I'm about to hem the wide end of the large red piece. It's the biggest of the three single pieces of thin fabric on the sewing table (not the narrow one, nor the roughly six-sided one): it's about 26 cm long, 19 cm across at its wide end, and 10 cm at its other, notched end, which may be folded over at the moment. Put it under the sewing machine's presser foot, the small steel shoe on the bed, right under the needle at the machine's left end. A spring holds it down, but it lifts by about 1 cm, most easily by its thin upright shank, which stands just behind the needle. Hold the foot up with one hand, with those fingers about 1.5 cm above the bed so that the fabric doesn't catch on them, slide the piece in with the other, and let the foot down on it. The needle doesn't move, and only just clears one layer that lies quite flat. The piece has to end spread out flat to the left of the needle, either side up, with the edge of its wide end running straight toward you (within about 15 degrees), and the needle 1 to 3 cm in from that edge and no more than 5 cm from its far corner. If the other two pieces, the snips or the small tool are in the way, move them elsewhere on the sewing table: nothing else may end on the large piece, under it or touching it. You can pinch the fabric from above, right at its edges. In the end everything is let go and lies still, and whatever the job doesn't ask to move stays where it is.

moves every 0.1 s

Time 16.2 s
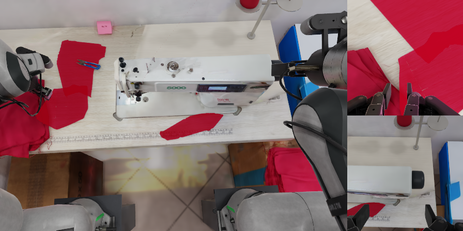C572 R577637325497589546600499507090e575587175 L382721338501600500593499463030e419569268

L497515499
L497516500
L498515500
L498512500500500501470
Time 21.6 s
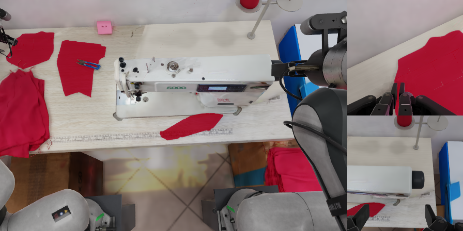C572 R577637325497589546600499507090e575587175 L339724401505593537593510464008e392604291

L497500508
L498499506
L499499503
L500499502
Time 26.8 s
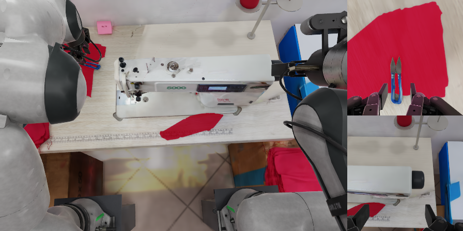C572 R577637325497589546600499507090e575587175 L417717379500600498529502596040e441583286

L501499496
L500499496
L501499497
L501499497
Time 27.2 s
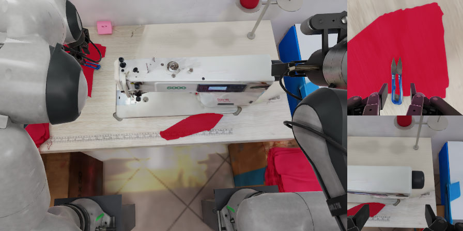C572 R577637325497589546600499507090e575587175 L417717379500600498528502596040e442583286

L502499498
L501498498
L501497498
L500496499
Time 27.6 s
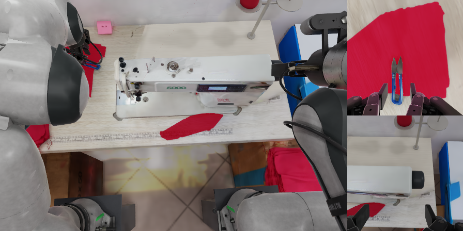C572 R577637325497589546600499507090e575587175 L417718378499600500527501596040e442582285

L500497499
hold
hold
hold
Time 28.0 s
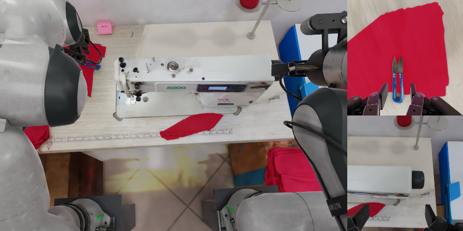C572 R577637325497589546600499507090e575587175 L417717378500600500528500596040e442582285

hold
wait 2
L500509500
L499517499
L499523499
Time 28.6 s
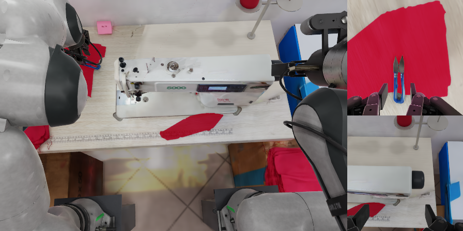C572 R577637325497589546600499507090e575587175 L417718377500600500528500596040e442582285

L498528500
L498528501
L498527503
L499520504500501500460
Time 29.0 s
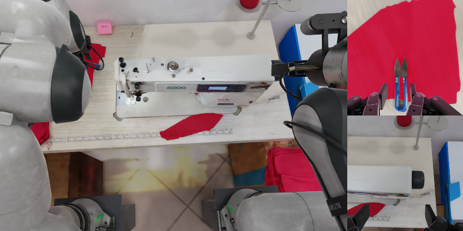C572 R577637325497589546600499507090e575587175 L417724376500600499528501596039e442584287

L499513505501501500460
L500508506501501500462
L500506506501500500472
L500506505500500499481
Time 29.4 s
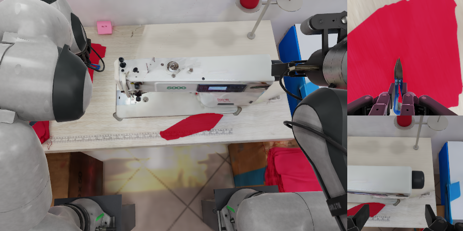C572 R577637325497589546600499507090e575587175 L417726376500600500529500596016e442585288

L500506504500500499484
L500505504500500500484
L500505503500500500484
L500505503
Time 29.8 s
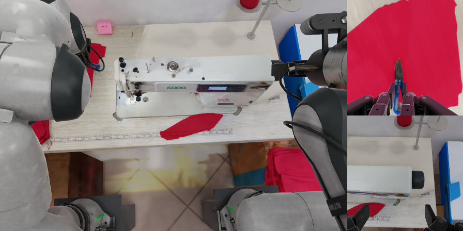C572 R577637325497589546600499507090e575587175 L417726377500600500529500596016e442585288

L500505503
L500505503
L500505502
L501497503
L503489504
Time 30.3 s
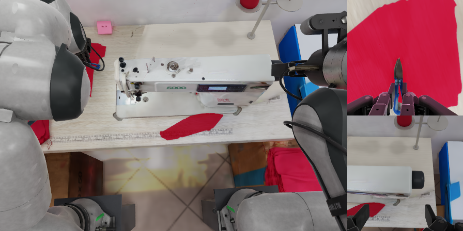C572 R577637325497589546600499507090e575587175 L417726377501600500529499596016e442585288

L504481505
L504474505
L504476501
L503479497
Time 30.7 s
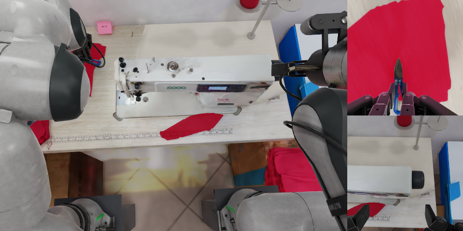C572 R577637325497589546600499507090e575587175 L418723380501600502530497595016e442585288

L501483494497499501490
L499486492497499501490
L499487492497499502490
L498487493497499502490
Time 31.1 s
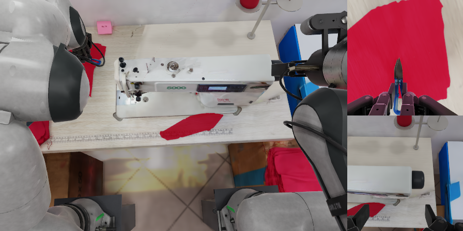C572 R577637325497589546600499507090e575587175 L419722380501600501530499595016e442584287

L499488494
L500491496
L500496497
L500500497
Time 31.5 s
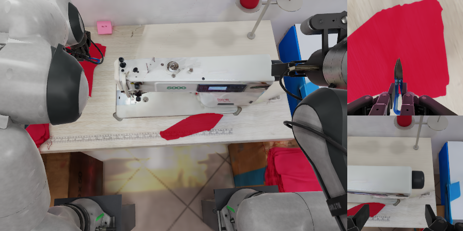C572 R577637325497589546600499507090e575587175 L418718379500600500529500596016e442583286

L500502497
L500503498
L500502499
hold
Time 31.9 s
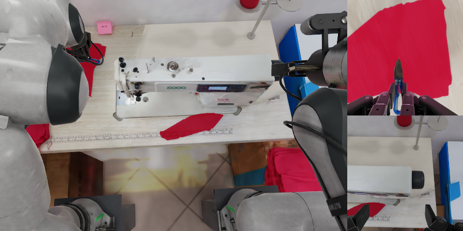C572 R577637325497589546600499507090e575587175 L419719378500600499529501596016e442583286

hold
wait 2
L512498510501495500490
L524497518501491500490
L527496521501491500490
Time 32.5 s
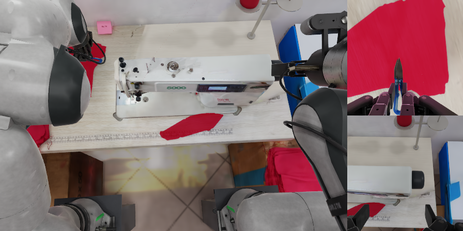C572 R577637325497589546600499507090e575587175 L422718380500600500524500597016e443583286

L532497526501490500490
L534500528499489500490
L526503525499490500490
L528507528499490500490
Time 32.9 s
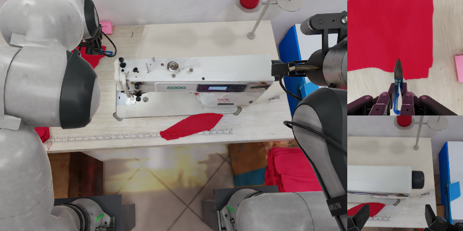C572 R577637325497589546600499507090e575587175 L432715386500600501514499599016e447584286

L530511531499489500490
L524511526499491500490
L529515528499492500490
L530518529498492499490
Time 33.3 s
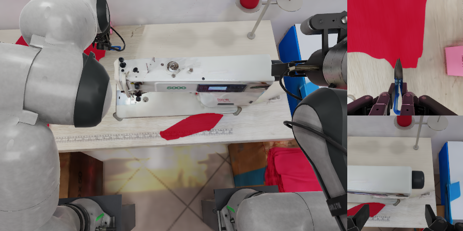C572 R577637325497589546600499507090e575587175 L440717391499600501505499600016e450589289

L526517526498493499490
L526518525499494498490
L524518523499494498490
L523517521499495498490
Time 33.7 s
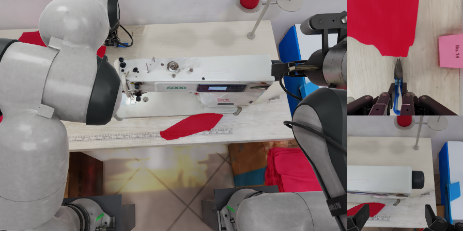C572 R577637325497589546600499507090e575587175 L446719397498600501500499600016e453594292

L519515518499496498490
L516516515499497498490
L514516513499497497490
L513516511499497497490
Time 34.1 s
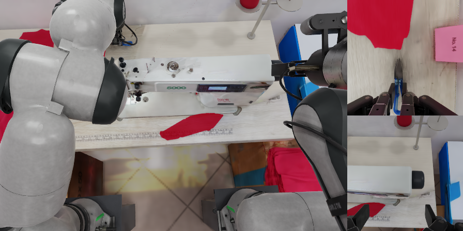C572 R577637325497589546600499507090e575587175 L449721400498600501497499600016e455598294

L512515510499497497490
L510516509499498497490
L509516508499499497490
L508517507499499497490
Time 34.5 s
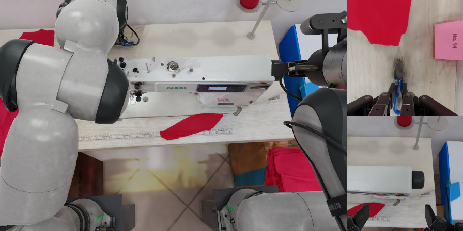C572 R577637325497589546600499507090e575587175 L451724401497600501496499600016e455600295

L508516506499499497490
L507513506499499497490
L506511506499499497490
L506509507499499497518
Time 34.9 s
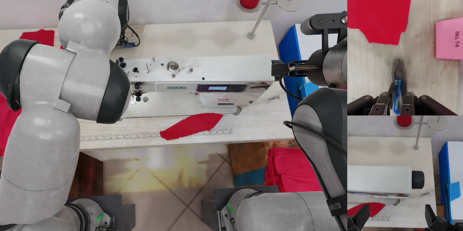C572 R577637325497589546600499507090e575587175 L451725401497600501496499600016e456601295

L505508506499499497518
L505508505499499497518
L504508504499499497510
L502506503
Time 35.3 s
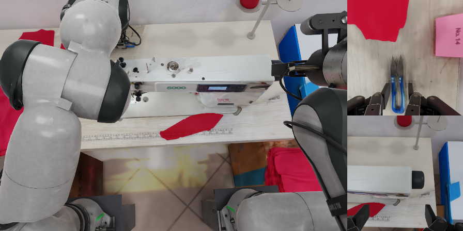C572 R577637325497589546600499507090e575587175 L452727402499600500495500600034e456603296

L501504502
hold
hold
hold
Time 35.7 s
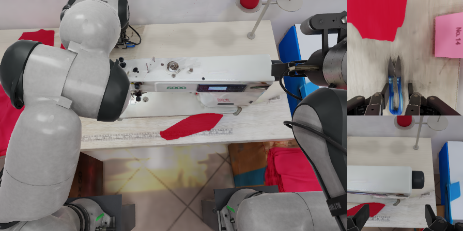C572 R577637325497589546600499507090e575587175 L453728402500600500494500600034e455604297

hold
hold
hold
hold
hold
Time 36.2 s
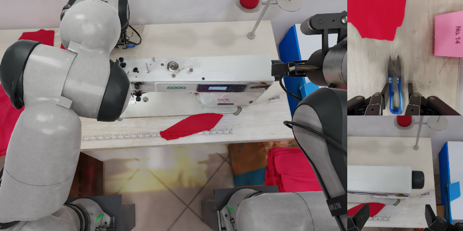C572 R577637325497589546600499507090e575587175 L453728403500600500495500600034e455604297

hold
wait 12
L498487498
L497475496
L488468486
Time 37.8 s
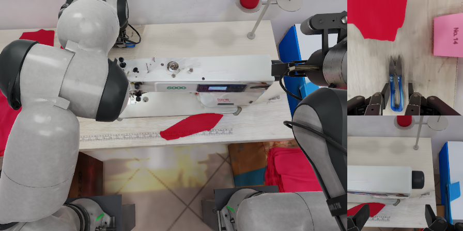C572 R577637325497589546600499507090e575587175 L452725402501600500495500600034e454602296

L480466474500501501500
L473472463
L470479457499502502500
L469484456500503502500
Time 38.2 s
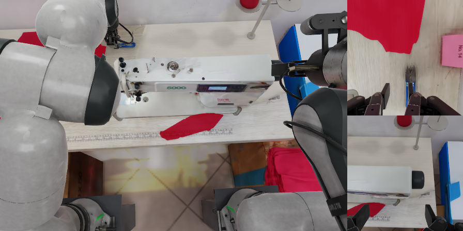C572 R577637325497589546600499507090e575587175 L445717394502600499495501600034e452592290

L477490467501503502500
L478491468501503502500
L476491467501503503500
L472491464501503503500
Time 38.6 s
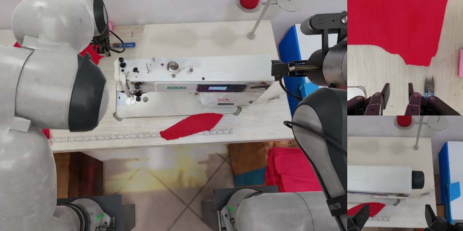C572 R577637325497589546600499507090e575587175 L439715383503600499497502600034e449584285

L478492473501502503500
L478493471502502503500
L477495469502503503500
L474497464502503503500
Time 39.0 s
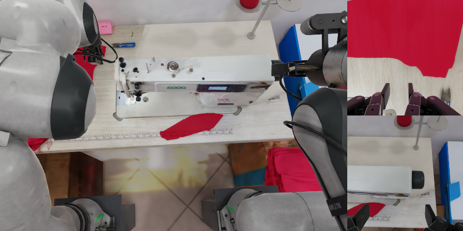C572 R577637325497589546600499507090e575587175 L433714375502600498498502600034e447579280

L480497473502502503500
L480497472502502502500
L479497471502503502500
L475498466502503503500
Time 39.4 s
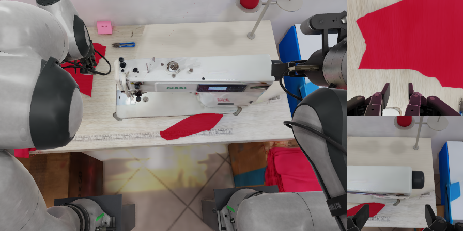C572 R577637325497589546600499507090e575587175 L427715363502600498499502600034e443574275

L479497475502503503500
L479498474502502502500
L480498476502502502500
L479499476502502502500
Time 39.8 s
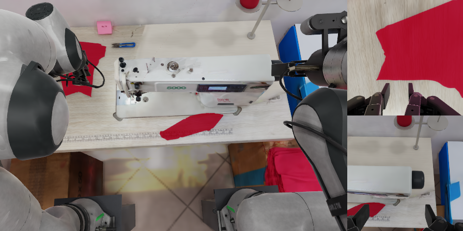C572 R577637325497589546600499507090e575587175 L421717353502600498500502600034e441570271

L481498480502502502500
L483498485503502502500
L485498490503502502500
L487498493503502502500
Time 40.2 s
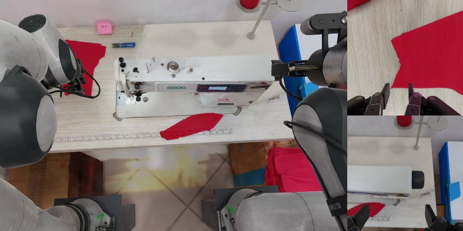C572 R577637325497589546600499507090e575587175 L418718346502600498501502600034e438568268

L488498496502502502500
L488497499502501502500
L488497501502501502500
L488497501502501502500
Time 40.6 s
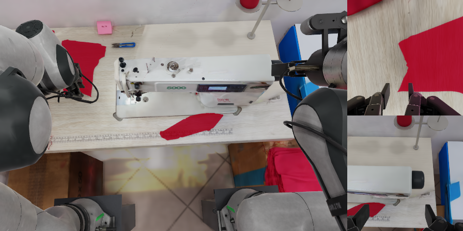C572 R577637325497589546600499507090e575587175 L417719342502600498502502600034e437568267

L488498501503501502500
L489497503503501502500
L491496506503501502500
L493495508502501502500
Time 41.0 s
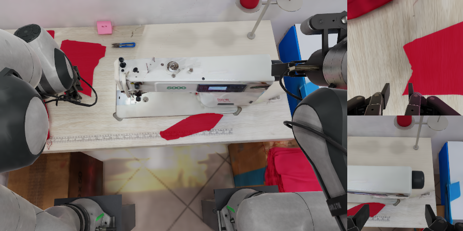C572 R577637325497589546600499507090e575587175 L415719340502600498502502600034e437567266

L494495510502501502500
L493495510502501502500
L493495510502501502500
L494496509
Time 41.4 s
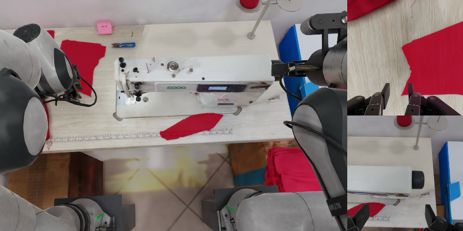C572 R577637325497589546600499507090e575587175 L415719341501600499503501600034e436567266

L495497508
L497498506
L499499504
L500501501
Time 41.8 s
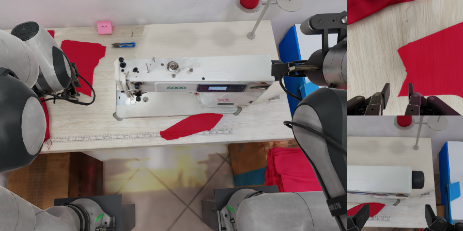C572 R577637325497589546600499507090e575587175 L414718343500600500503500600034e436567266

hold
hold
hold
hold
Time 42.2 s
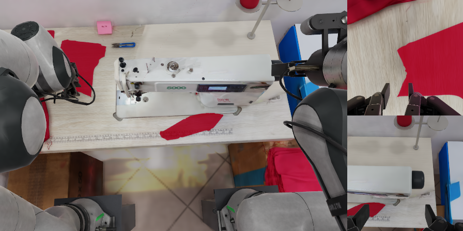C572 R577637325497589546600499507090e575587175 L414718343500600500503500600034e436567266

hold
hold
hold
hold
hold
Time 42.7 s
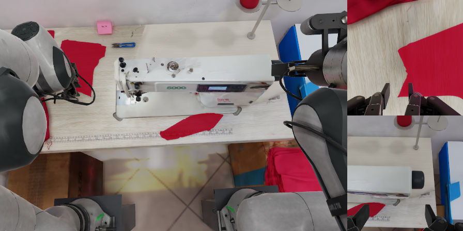C572 R577637325497589546600499507090e575587175 L414718343500600500502500600034e436567266

hold
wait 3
L501507502
L501513503
L501515504
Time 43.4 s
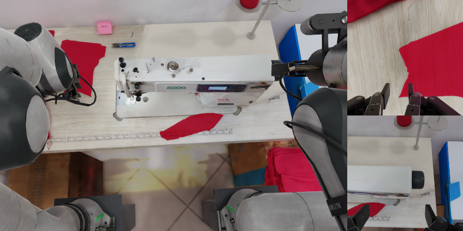C572 R577637325497589546600499507090e575587175 L414720342500600499503501600034e437568267

L499516505
L497516506
L497514506
L496511506
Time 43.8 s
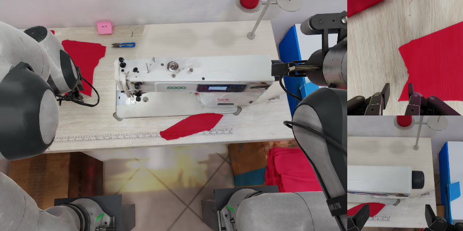C572 R577637325497589546600499507090e575587175 L415724342499600498502502600034e438570271

L496510506
L497510506
L497510505
L497508505
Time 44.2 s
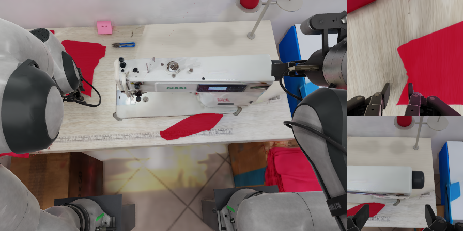C572 R577637325497589546600499507090e575587175 L415727343500600498502502600034e439571273

L496505505502500499466
L496503505502500499466
L497502504502501499469
L497503502502501499479
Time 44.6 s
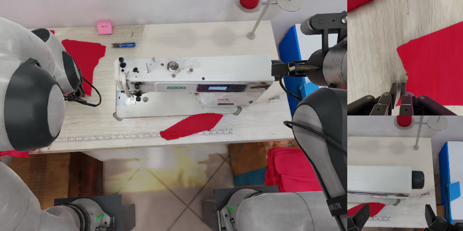C572 R577637325497589546600499507090e575587175 L415727343500600498502502600010e439572274

L497503502502501499488
L497502502502501500491
L497502501501501500491
L498502500500500500491
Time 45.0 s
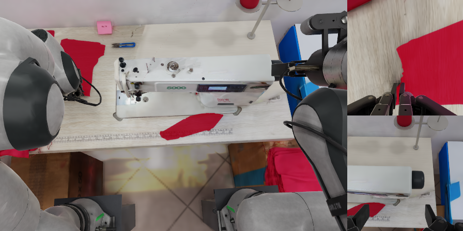C572 R577637325497589546600499507090e575587175 L414727344500600500502500600009e438572274

L499502499
L499502499
L499502499
L499502499
L499502499
L499502499
L499502499
L499502499
L499502499
L499502499
L499502499
L499502499
L498499493500502501491
L496496487500504501491
L494495478500508500491
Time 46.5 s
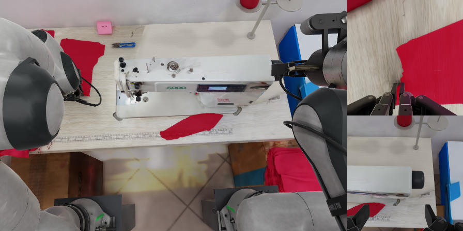C572 R577637325497589546600499507089e575587175 L414727344500600501504499600009e438572274

L492495469499512500491
L490494462499516500491
L490495457498518500491
L491495457498520500491
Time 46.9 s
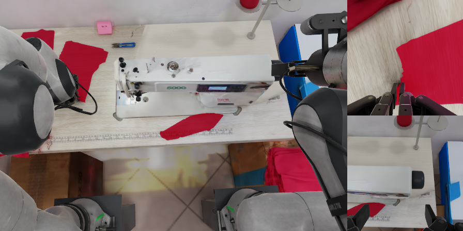C572 R577637325497589546600499507089e575587175 L410727337499600501519499598009e436570271

L492495458498521499491
L494495462499522499491
L495495465499522499491
L496495468499522499491
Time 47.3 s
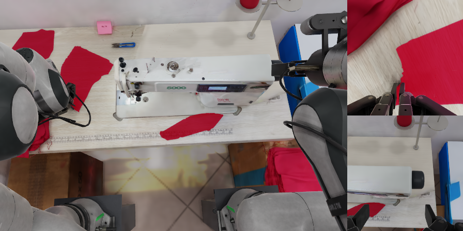C572 R577637325497589546600499507089e575587175 L406727329499600501539500592009e432568268

L496494470499522499491
L496494472499522499491
L496494473499522499491
L496494474500522499491
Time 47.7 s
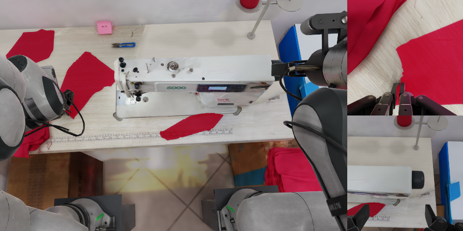C572 R577637325497589546600499507089e575587175 L403727323499600500558501582009e430566265

L497494474500522499491
L497494475500522499491
L498494475499522499491
L499494477499522499491
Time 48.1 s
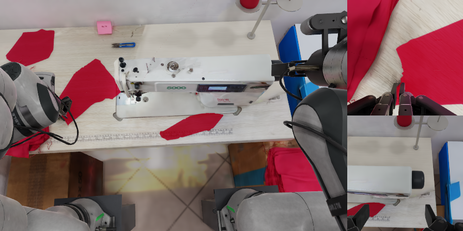C572 R577637325497589546600499507089e575587175 L401727319499600500572501569009e428565263

L501494479500522499491
L502494481500522498491
L503494482500522498491
L503494482500522499491
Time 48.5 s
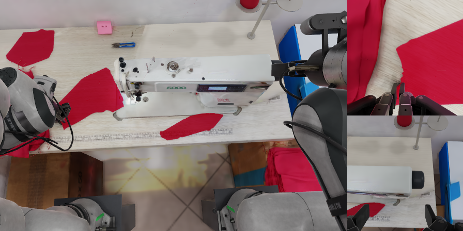C572 R577637325497589546600499507089e575587175 L399727315499600500587501550009e426565261

L503494482500522499491
L504494482500522499491
L504494483500522499491
L505494486500516499491
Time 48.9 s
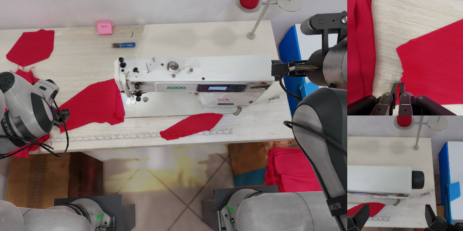C572 R577637325497589546600499507089e575587175 L398727312499600500595501531009e424564260

L505494486500516499491
L505494486500518499491
L505494487500514499491
L506494489500509498491
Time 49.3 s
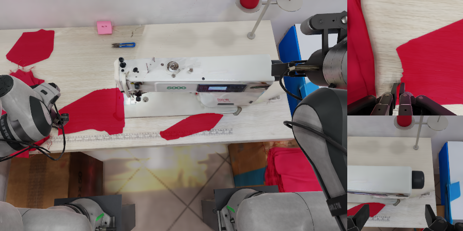C572 R577637325497589546600499507089e575587175 L397727310499600500599501517009e424564259

L507494491500505498491
L507494493500503499491
L507494494
L507494494
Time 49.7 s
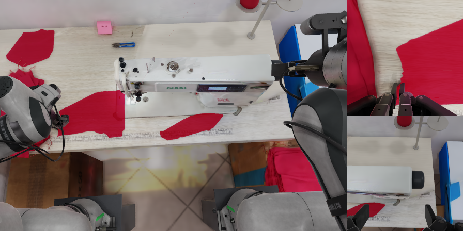C572 R577637325497589546600499507089e575587175 L398727309499600500599501514009e423563258

L507494495
L505495497
L503495500
L501497501
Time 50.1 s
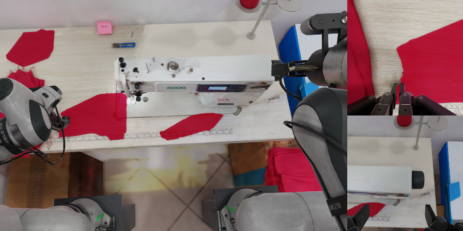C572 R577637325497589546600499507089e575587175 L399726307500600500599500513009e423562255

L500498501
hold
hold
hold
